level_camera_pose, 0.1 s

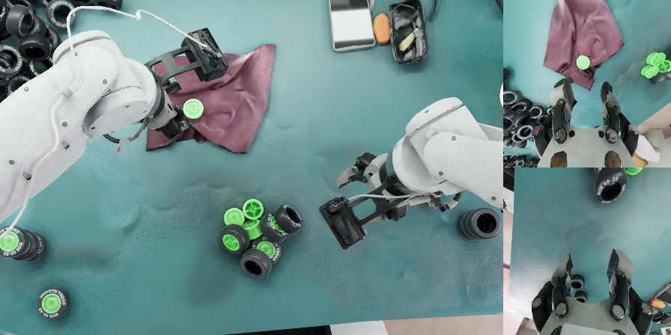R 174 888 90, -28 94 -17, -52 0 86, 66. L -120 848 225, 22 97 13, 50 0 -86, 49. Camera 960, 0 99 16, 100 0 0
R543722273472594483448500586066 L470712306522597513550500414049

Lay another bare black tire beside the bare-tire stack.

R532723271456585471445500583066
